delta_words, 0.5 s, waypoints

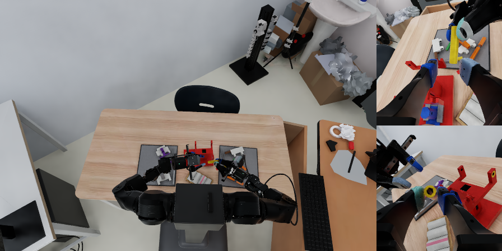R 125 1048 358, -83 1 56, 51 43 75, 13. L 51 1038 362, 91 35 23, 13 29 -95, 28. Camera 1246, -2 88 47, 100 2 0

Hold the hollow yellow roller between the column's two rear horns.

R left 10 up 11 tipaway 1 cw 1 tipleft 3 close 13 L right 3 down 6 near 5 tipaway 4 cw 3 tipright 2 open 1
